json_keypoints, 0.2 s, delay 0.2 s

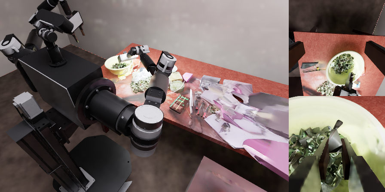R 618 205 106, 38 64 -67, 86 -51 1, 13. L 426 455 314, 21 3 -98, 96 19 21, 74. Camera -273 -624 872, 58 41 -70, 58 -82 0
{"right": {"points": [572.0, 128.4, 186.2, 603.6, 213.2, 105.7, 632.1, 196.4, 106.0]}, "left": {"points": [401.6, 451.3, 431.0, 471.5, 464.3, 323.6, 381.4, 446.0, 303.9]}}

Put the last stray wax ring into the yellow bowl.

{"right": {"points": [576.0, 133.9, 169.3, 613.4, 215.6, 89.2, 630.6, 205.4, 89.3]}, "left": {"points": [401.5, 451.2, 430.9, 471.3, 464.2, 323.4, 381.6, 446.1, 303.7]}}
